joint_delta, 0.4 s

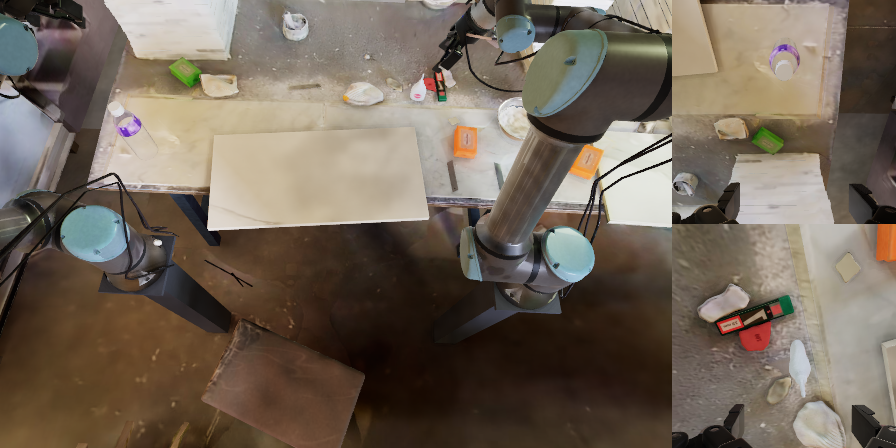R joints 88 -73 103 -125 -66 -76, 598 -281 151, 10 40 -91, -97 26 0, 87. L joints 72 -127 112 -103 -81 -16, 372 561 424, 48 0 -88, 0 100 0, 88. Camera -311 -25 1015, 41 1 -91, 4 -100 1

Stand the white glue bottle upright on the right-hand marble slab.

R529535494480503478500
